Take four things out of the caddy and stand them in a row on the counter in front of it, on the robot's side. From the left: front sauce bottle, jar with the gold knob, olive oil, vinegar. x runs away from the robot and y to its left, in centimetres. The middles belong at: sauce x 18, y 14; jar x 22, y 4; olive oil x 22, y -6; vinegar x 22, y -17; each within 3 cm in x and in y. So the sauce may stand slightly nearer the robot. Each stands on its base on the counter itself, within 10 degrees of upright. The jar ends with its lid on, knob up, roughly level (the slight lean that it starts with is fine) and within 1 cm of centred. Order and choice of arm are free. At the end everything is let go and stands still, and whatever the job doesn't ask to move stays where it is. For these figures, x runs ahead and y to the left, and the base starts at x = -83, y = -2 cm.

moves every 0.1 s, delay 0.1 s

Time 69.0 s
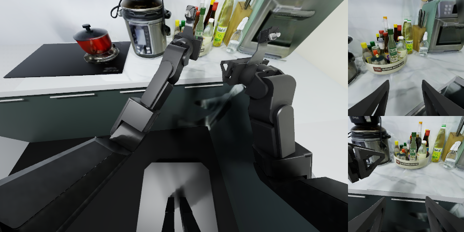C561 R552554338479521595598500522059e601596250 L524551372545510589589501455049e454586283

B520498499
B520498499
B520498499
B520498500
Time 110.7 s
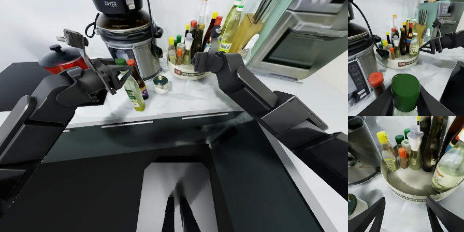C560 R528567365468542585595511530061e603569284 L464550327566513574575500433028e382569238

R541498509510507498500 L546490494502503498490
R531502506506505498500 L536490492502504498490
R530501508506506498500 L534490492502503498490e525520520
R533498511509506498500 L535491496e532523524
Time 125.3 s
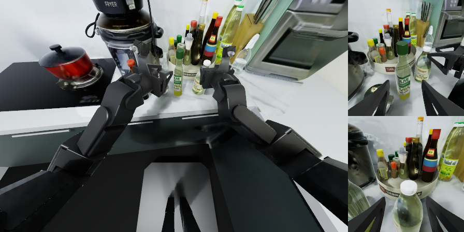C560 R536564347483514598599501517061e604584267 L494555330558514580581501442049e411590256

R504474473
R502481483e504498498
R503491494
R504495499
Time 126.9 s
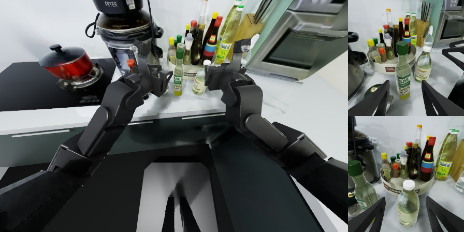C560 R537556338482514597598500518061e606583267 L494555330558514580581501442049e411590256

hold
hold
hold
hold
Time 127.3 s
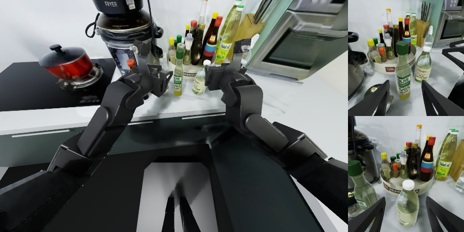C560 R537556338482514597598500518061e606583267 L494555330558514580581501442049e411590256

hold
hold
hold
hold
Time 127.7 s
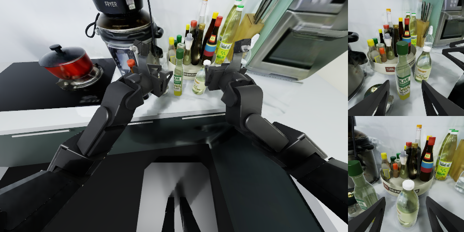C560 R537556338482514597598500518061e606583267 L494555330558514580581501442049e411590256

done
